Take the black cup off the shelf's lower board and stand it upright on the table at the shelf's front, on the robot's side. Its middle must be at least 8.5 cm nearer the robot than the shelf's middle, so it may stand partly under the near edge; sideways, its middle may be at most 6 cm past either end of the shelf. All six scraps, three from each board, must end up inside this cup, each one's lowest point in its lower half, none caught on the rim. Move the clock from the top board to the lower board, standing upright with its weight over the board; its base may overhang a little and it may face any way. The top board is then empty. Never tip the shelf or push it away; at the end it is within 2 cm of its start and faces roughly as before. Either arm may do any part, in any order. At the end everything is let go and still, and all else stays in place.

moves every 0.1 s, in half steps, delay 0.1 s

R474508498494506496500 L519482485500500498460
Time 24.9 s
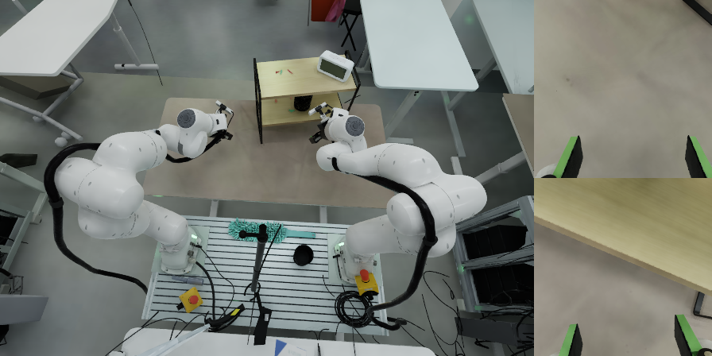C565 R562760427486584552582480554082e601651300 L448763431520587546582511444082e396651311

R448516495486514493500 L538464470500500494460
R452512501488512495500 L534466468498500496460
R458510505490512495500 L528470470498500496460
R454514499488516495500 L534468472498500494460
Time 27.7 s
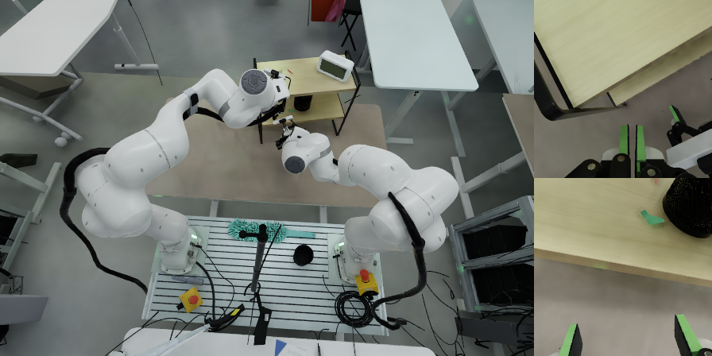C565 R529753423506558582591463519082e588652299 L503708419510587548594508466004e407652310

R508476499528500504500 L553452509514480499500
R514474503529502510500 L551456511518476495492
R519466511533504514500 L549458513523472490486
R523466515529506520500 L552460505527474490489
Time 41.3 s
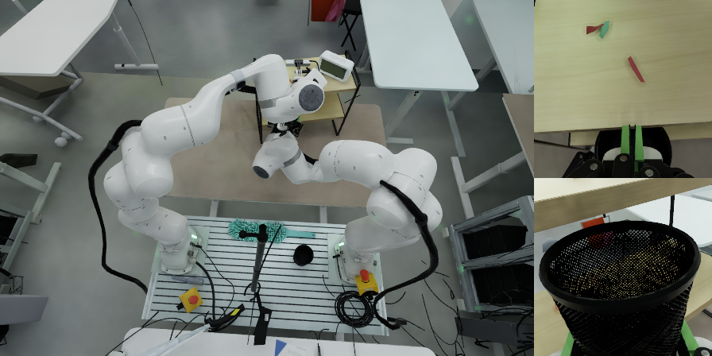C565 R527730432539520590592500460080e585653312 L526697430494570571600500508008e420657335

L489492553524476504494
L492502561528474506486
L490496557526478506488
L496494532516486503500
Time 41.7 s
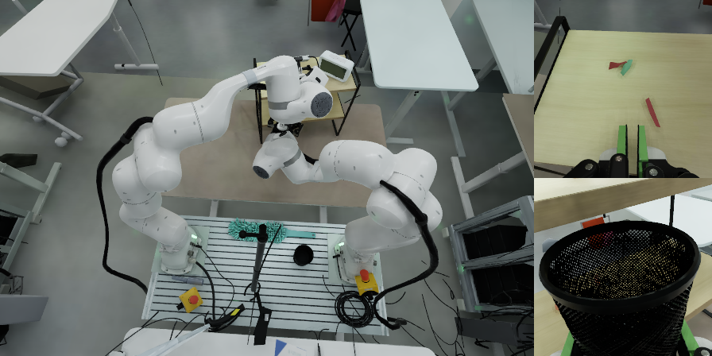C565 R527730432539520590592500460080e585653312 L522696441478554581597501526006e425661341

L496496526514488503500
L492496531516486505500
L496504530514488505500
L500504526510490503494
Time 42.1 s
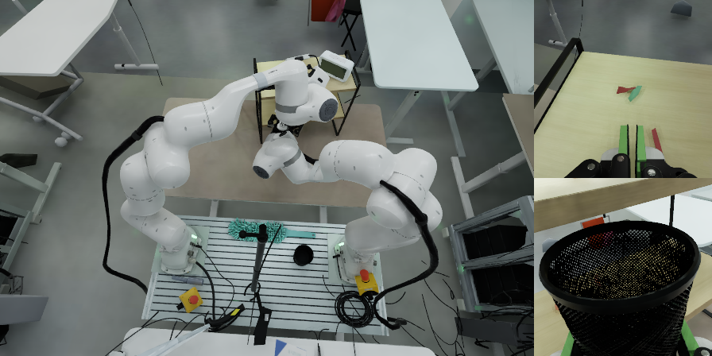C565 R527730432539520590592500460080e585653312 L521696446470546583594501533006e429664344

L497494514508494501514
L501498508506494502500
L499500510506494502500
L499500516508494503494
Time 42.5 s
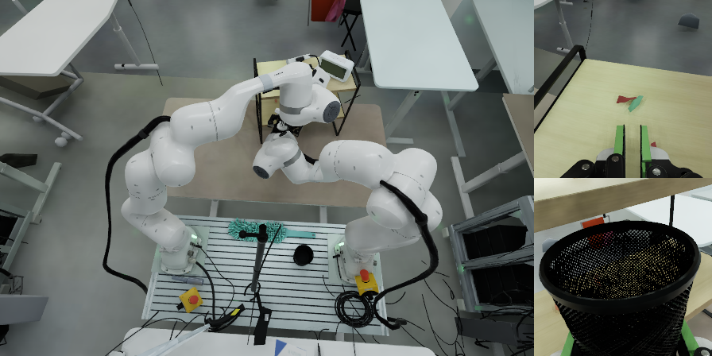C565 R527730432539520590592500460080e585653312 L520696449465541584592501538020e432667346

L501500516508494503486
L499500514508492501488
L499498512506494502500
L501498508
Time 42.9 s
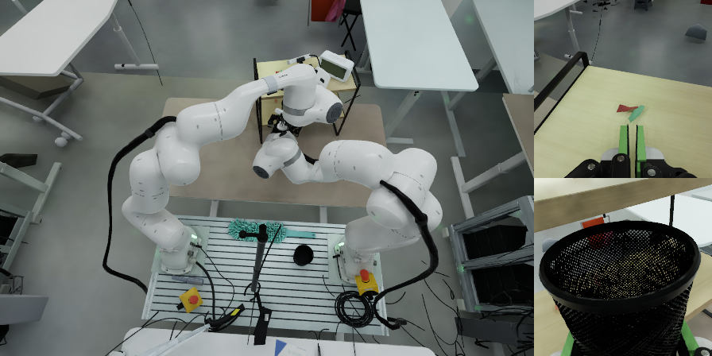C565 R527730432539520590592500460080e585653312 L519696452461537584591500542006e435669348

hold
hold
hold
hold
L492500525500500500514
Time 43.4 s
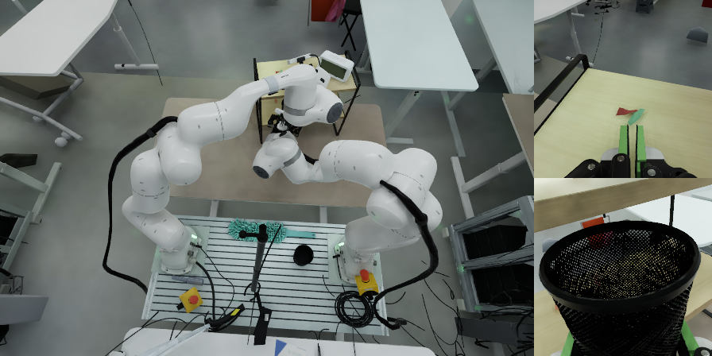C565 R527730432539520590592500460080e585653312 L519696452461536585591500542006e435669349

L479500551500502500506
L472500570
L474500568498502498495
L488500535
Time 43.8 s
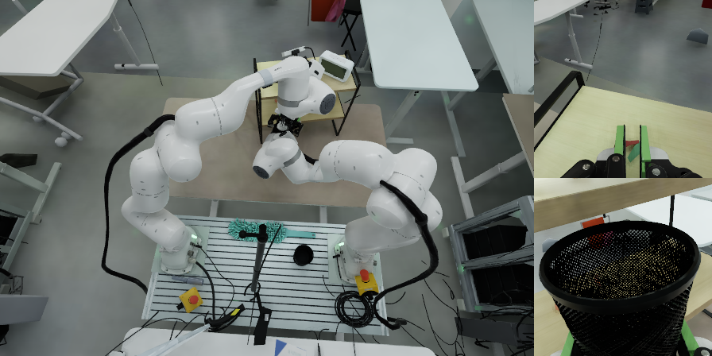C565 R527730432539520590592500460080e585653312 L514696463461536585591500542012e434670351

L494508524
L490516525500502500500
L493518516
L502518496
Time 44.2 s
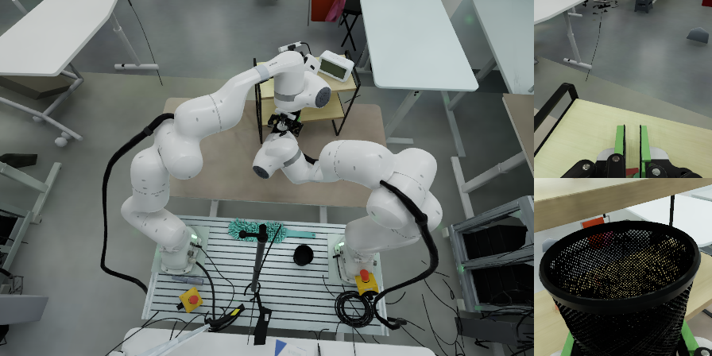C565 R527730432539520590592500460080e585653312 L512698469462537585591501541012e433671353

L512508471
L510504465
L511500457
L514502443
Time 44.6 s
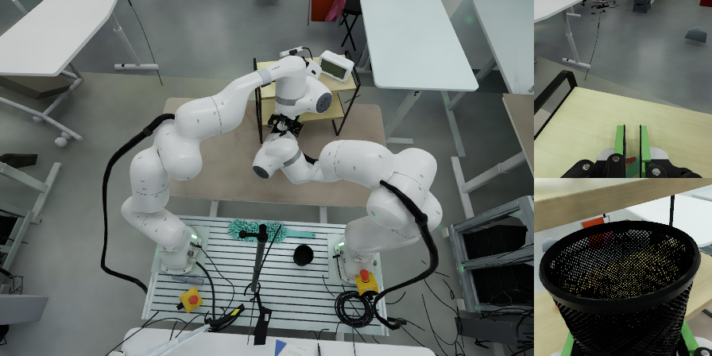C565 R527730432539520590592500460080e585653312 L514699464462537585591501541012e433670351

L518500435498500498500
L516500439496500498500
L515502447490500495500
L515504447486500493500
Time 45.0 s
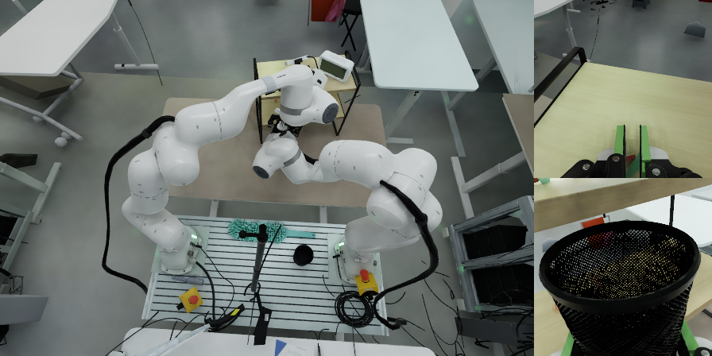C565 R527730432539520590592500460080e585653312 L518699452463539584592501540012e433668347

L515500449484500493500
L515500449482498493500
L513502455484498493500
L512500461488500495500
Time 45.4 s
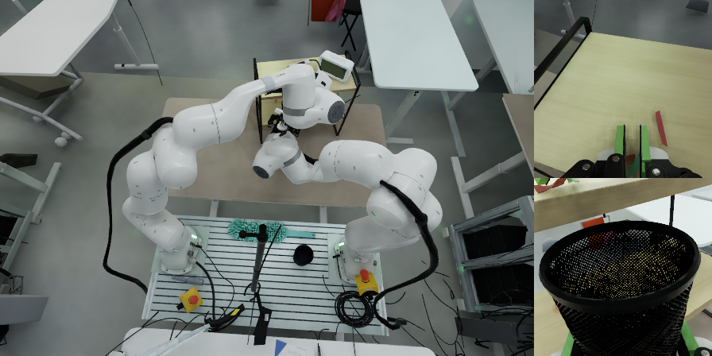C565 R527730432539520590592500460080e585653312 L522699441465551579591500541012e434667344

L512504463490500495500
L512502461490500495500
L510498463490500495500
L508498469490500497500
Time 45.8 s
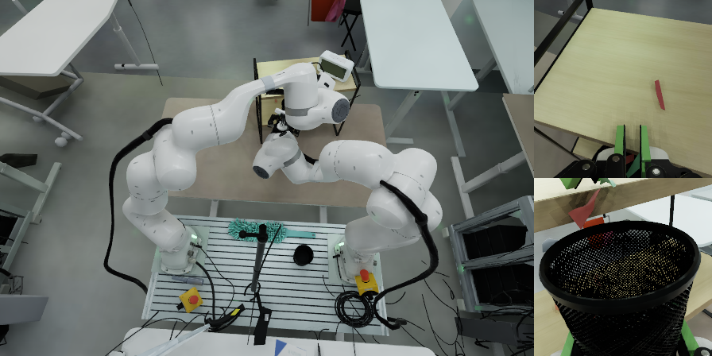C565 R527730432539520590592500460080e585653312 L525700433467559574592500540012e434666343

L505500478492500497500
L509486477492500497500
L508472475490500497500
L505476482494498498500
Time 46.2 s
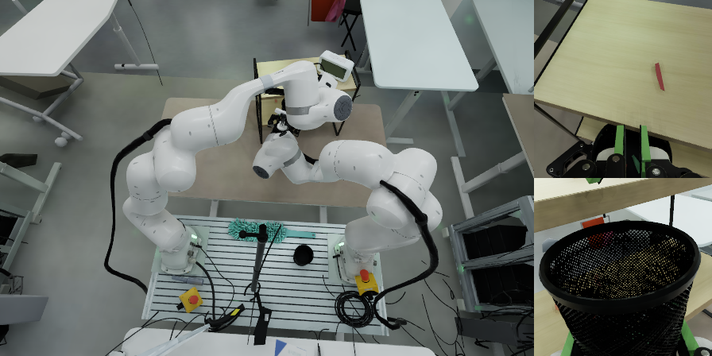C565 R527730432539520590592500460080e585653312 L527697428469564570592500540012e435666342

L502496494
L502510502
hold
hold
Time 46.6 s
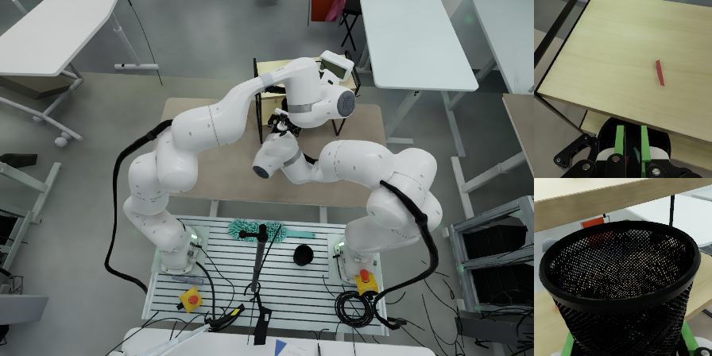C565 R527730432539520590592500460080e585653312 L527696427468565569591501541012e436667342

hold
hold
hold
hold
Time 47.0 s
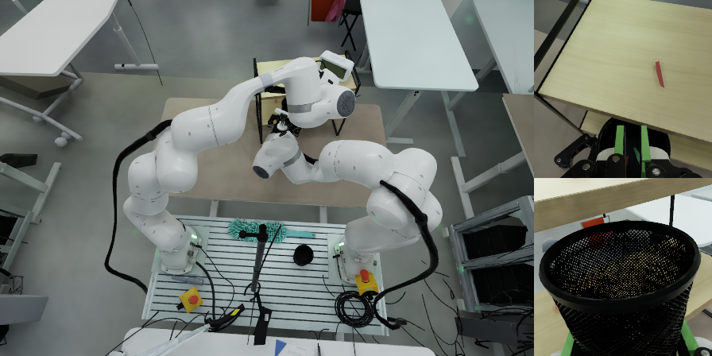C565 R527730432539520590592500460080e585653312 L527696427468565570591501541012e435666341

hold
L500500506502510500493
L499498514506518502493
L489496521510526503495
L489494521510530503500
L491498521512532503500
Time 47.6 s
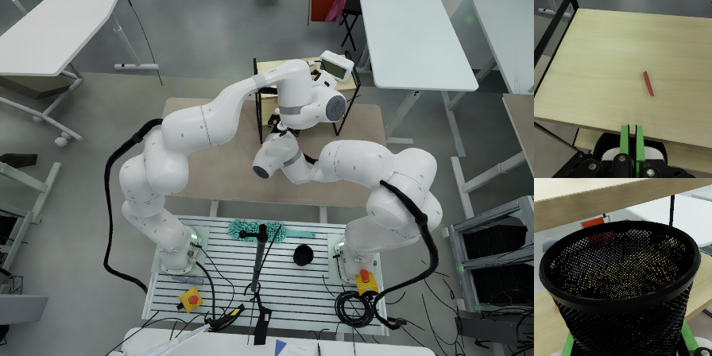C565 R527730432539520590592500460080e585653312 L527695430478560577596500527005e428662339

L491502521512530501500
L495504510508518501495
L493502510506516502514
L499498512506518502500
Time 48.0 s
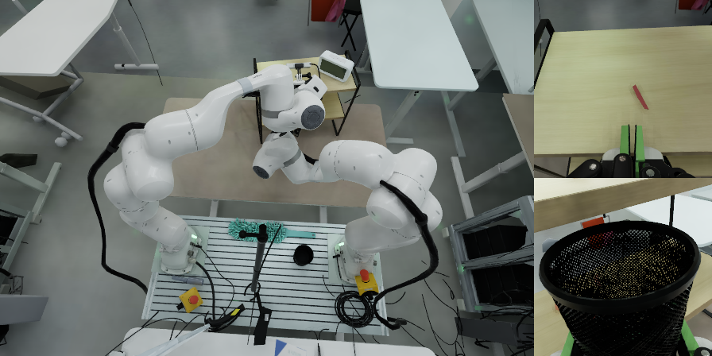C565 R527730432539520590592500460080e585653312 L526695434493554584600501508003e419656331

L493502516508520499500
L493502510506512500493
L496502506506512500486
L497500510506516500489
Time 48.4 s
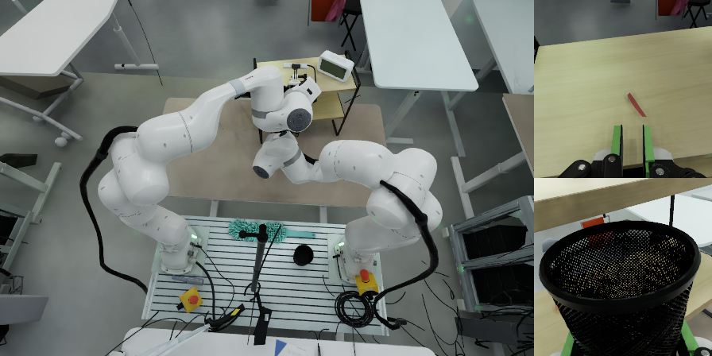C565 R527730432539520590592500460080e585653312 L525696436503551586600500497007e416655328

L495502510506514500500
L496500504
L502498498
hold
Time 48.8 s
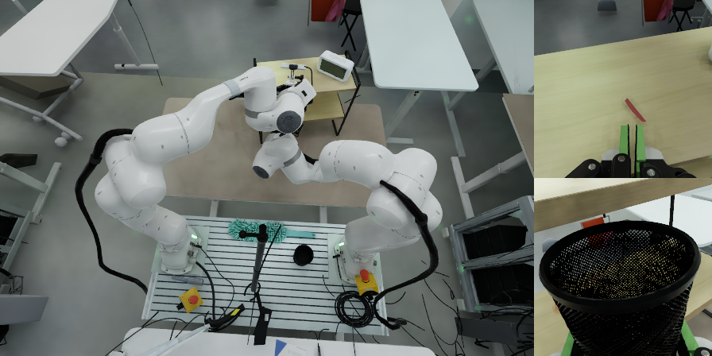C565 R527730432539520590592500460080e585653312 L525696438509549587600500490005e414654326

hold
hold
hold
hold
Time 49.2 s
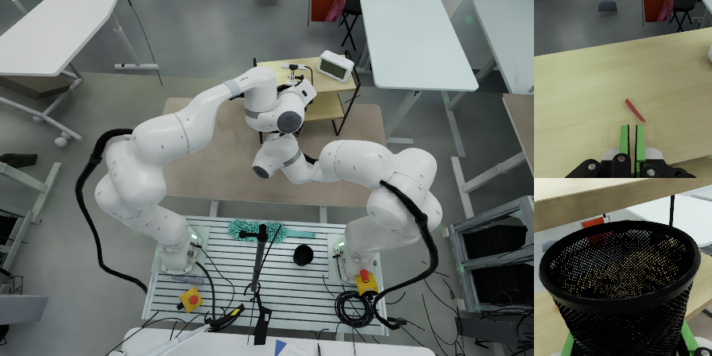C565 R527730432539520590592500460080e585653312 L524696438508548587600500490005e414654327

hold
L502498526502496500495
L503498554506494500514
L509502574506494500500
L509504574506494500500
L505496540504496500492
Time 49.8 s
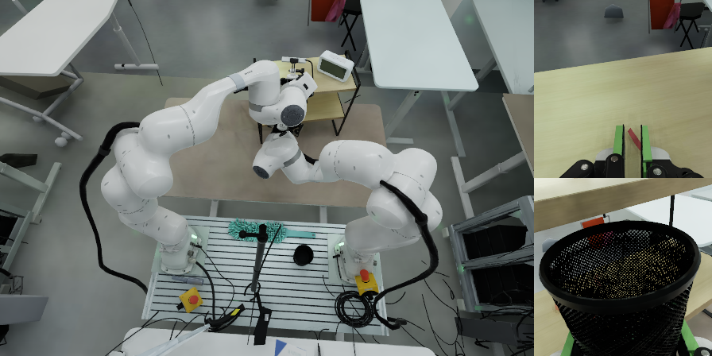C565 R527730432539520590592500460080e585653312 L525696451504545589600500495019e418657335

L506502530504496500486
L502508536506496500489
L504516528
L504520502
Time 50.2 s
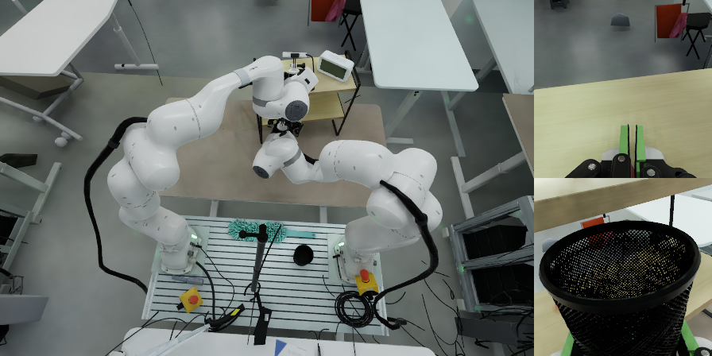C565 R527730432539520590592500460080e585653312 L525697457502542591600500498005e420659339

L502506474
L498502470
L497504458496500502495
L498502444494500500514
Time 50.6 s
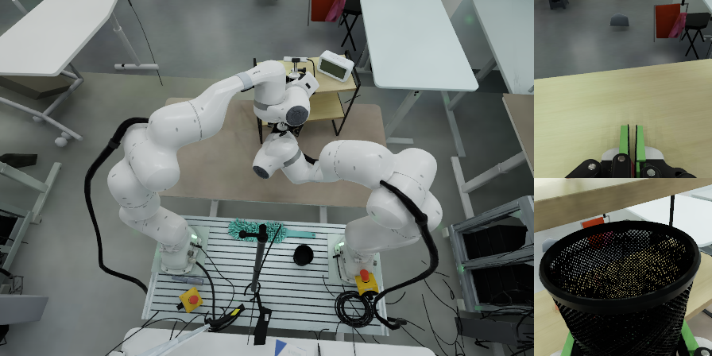C565 R527730432539520590592500460080e585653312 L526699453502542591600500497005e420658338

L498500440484500501500
L497504448478500501500
L497502460480500501493
L497500460488500501486
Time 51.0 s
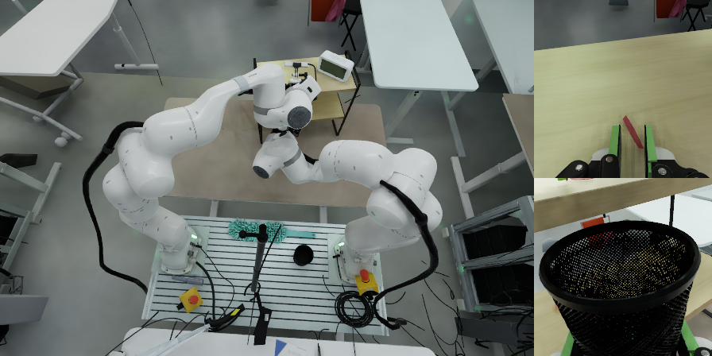C565 R527730432539520590592500460080e585653312 L527699442502552586600500498018e418656333

L499502456490500501489
L497502458490500501500
L498500464490500501500
L498500468492500503500
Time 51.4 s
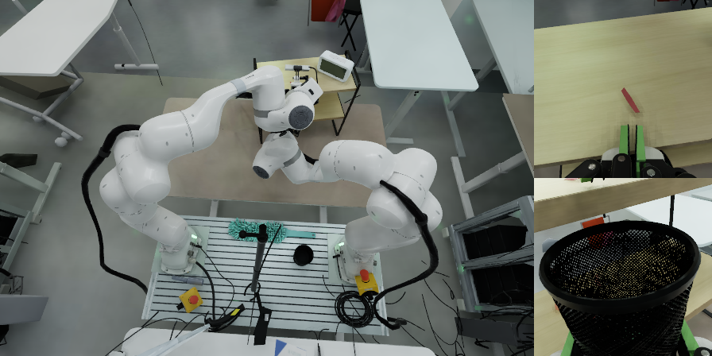C565 R527730432539520590592500460080e585653312 L527699433502558581600500498005e417655329

L498500474494500502500
L498488474492500501495
L496472472490500501514
L497476482494500500500
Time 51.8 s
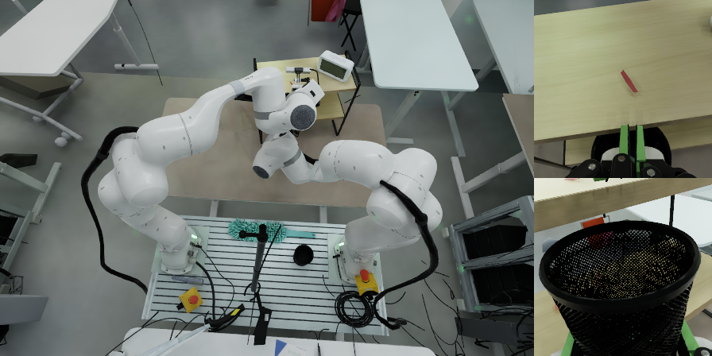C565 R527730432539520590592500460080e585653312 L527698428502562579600500498004e416655327

L499494492
L500510502498502500492
L500502502498502500486
L500500500500502500489
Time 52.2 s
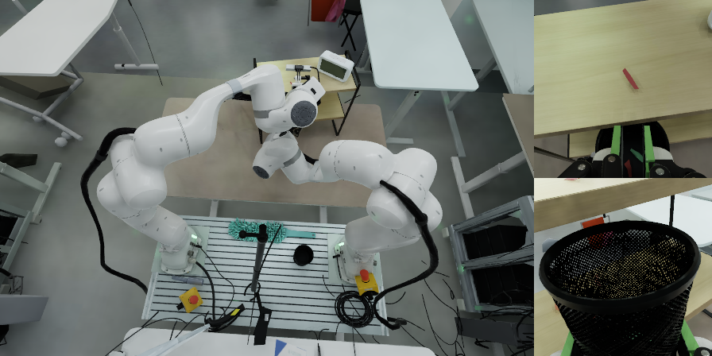C565 R527730432539520590592500460080e585653312 L527696427502563577600500498007e416654326

hold
hold
hold
hold
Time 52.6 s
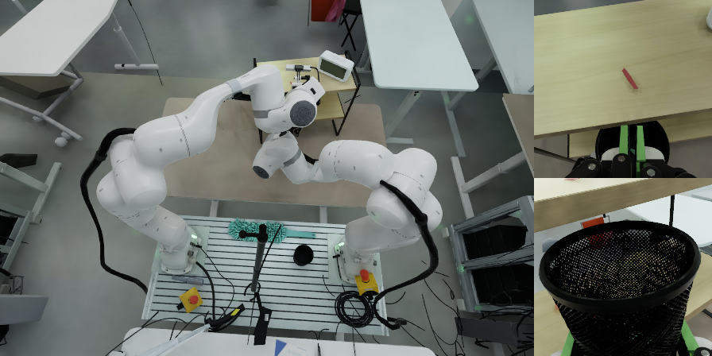C565 R527730432539520590592500460080e585653312 L527696427502563577600500497005e416654326

L499496510506500500495
L497494520514500499514
L497498522518500499500
L499502520516500499500
L499500516512502499493
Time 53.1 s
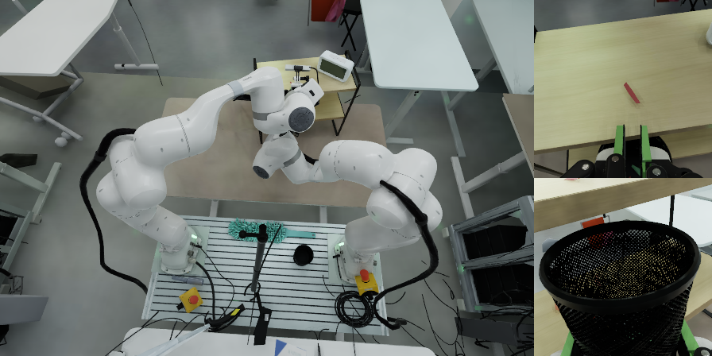C565 R527730432539520590592500460080e585653312 L526695431502554584600500497019e416654326

L499498516510502499486
L497502514510500499489
L499504514512500499500
L501504514512500499500
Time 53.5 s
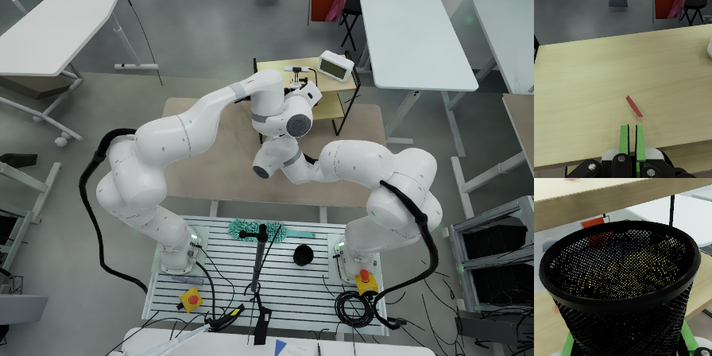C565 R527730432539520590592500460080e585653312 L526695434503548588600500497005e415654326

L501502510506500500500
L502502504
hold
hold
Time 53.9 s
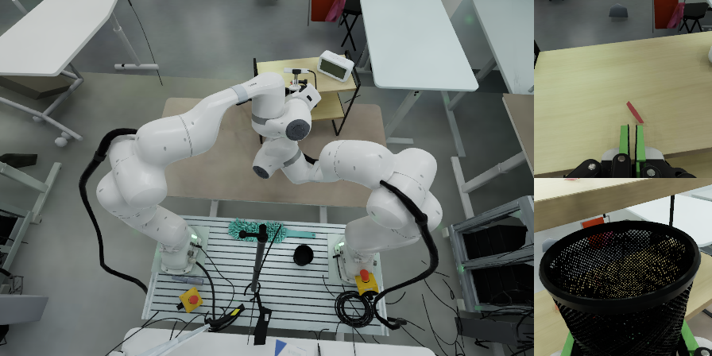C565 R527730432539520590592500460080e585653312 L526696435503545589600500497005e417655329

hold
L502500526500494500495
L503500552502488500514
L505500572504484500500
L508502570502484500500
L504500560502486502492
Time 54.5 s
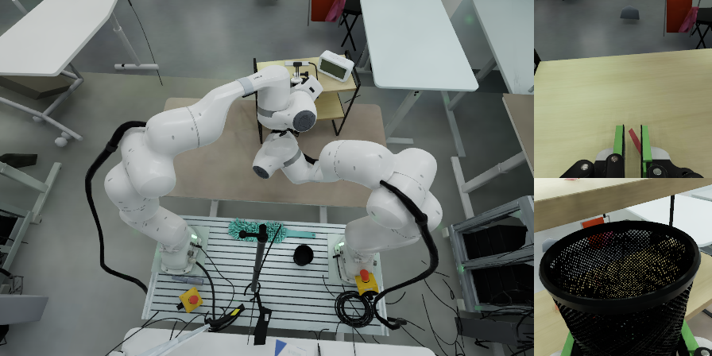C565 R527730432539520590592500460080e585653312 L525696448494544589600500507019e421658337

L505502554502486502486
L504512524502492500489
L504516498
L499508480
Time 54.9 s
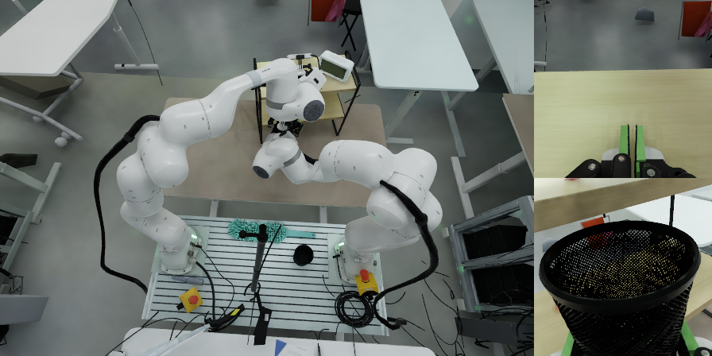C565 R527730432539520590592500460080e585653312 L527699454489544589599500513005e426662343

L497502480
L498502466498500500500
L499504450494500500495
L497500448486498499514
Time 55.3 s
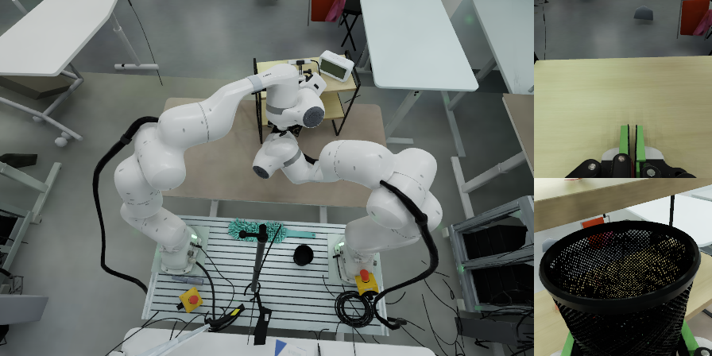C565 R527730432539520590592500460080e585653312 L527700448489545589599500512005e425661341

L495500456478498497500
L496500466478500497500
L498500464486500499493
L499502460490500499486
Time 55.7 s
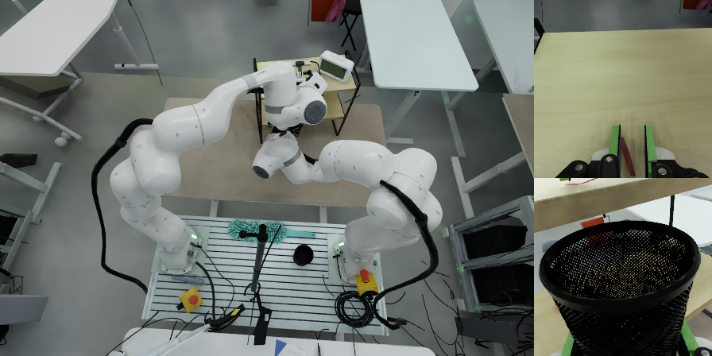C565 R527730432539520590592500460080e585653312 L526699440490556582599500513018e423659337

L499502460490500501489
L496498464490500501500
L496498468492498499500
L498500476494500498500
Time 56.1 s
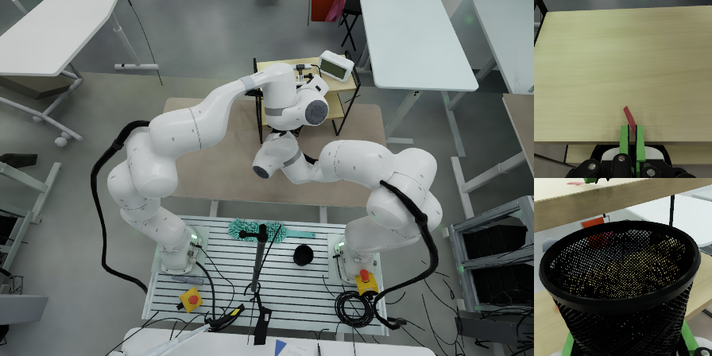C565 R527730432539520590592500460080e585653312 L527699431490562578599500513005e422658334

L497488478492500501500
L496474474490500501495
L497476482494500500514
L499492492
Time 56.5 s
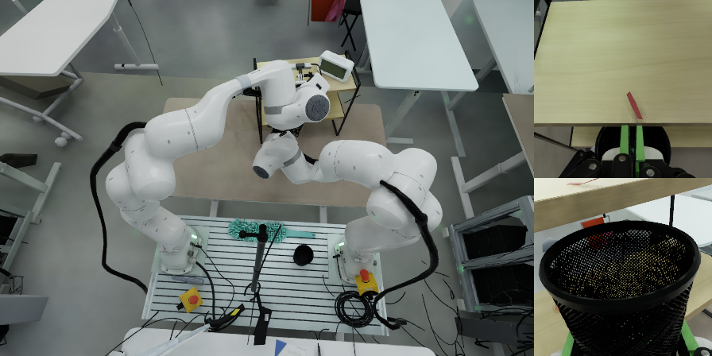C565 R527730432539520590592500460080e585653312 L526696427491566575599500512004e421657333

L500508500
L500502502500498500493
L500498500500498500486
L500500500500500500489
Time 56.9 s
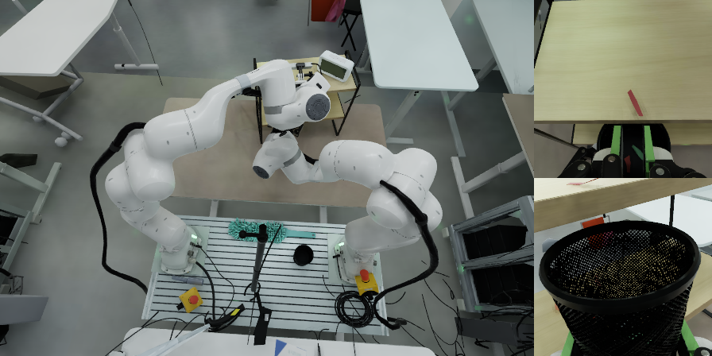C565 R527730432539520590592500460080e585653312 L526696427490566574599500513012e421657332

hold
hold
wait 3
L496498528510498501495
L494498557518498503514
